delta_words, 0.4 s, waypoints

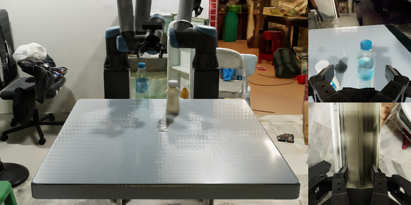R 279 310 3045, -18 98 -12, 88 22 41, 36. L -23 345 1761, -14 44 -89, -99 0 15, 85. Camera 562, 0 30 95, 100 1 0

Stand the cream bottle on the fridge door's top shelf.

R tipaway 0 close 35 L right 101 down 91 away 18 tipaway 9 ccw 4 tipright 1 open 1
